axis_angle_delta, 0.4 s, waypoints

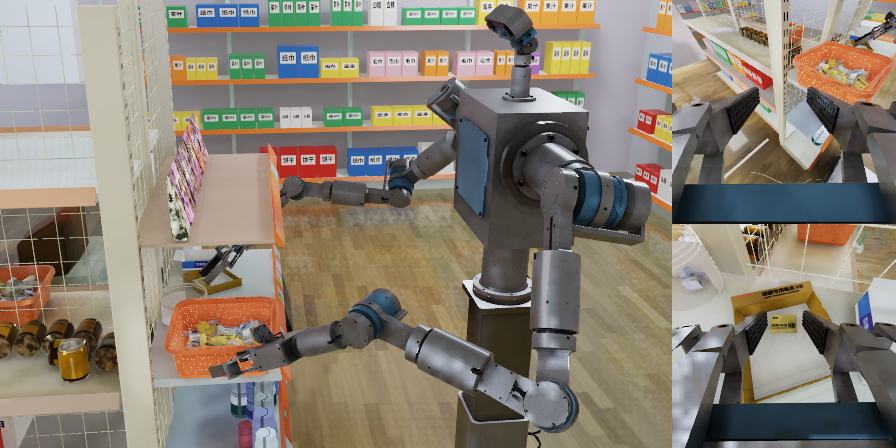R 692 -483 29, 72 19 -67, 25 -97 0, 48. L 602 212 148, 61 -61 -50, -71 -71 0, 63. Base. Camera 523 1462 886, -10 -93 -34, -99 10 0

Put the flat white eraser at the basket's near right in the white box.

right position: -0.4 0.4 1.5; rotation: 0.39 -0.92 -0.03 1.6; gripper: 4.9
left rotation: 0.95 0.27 0.17 0.1; gripper: 6.2
base: 0.0 0.0 0.1
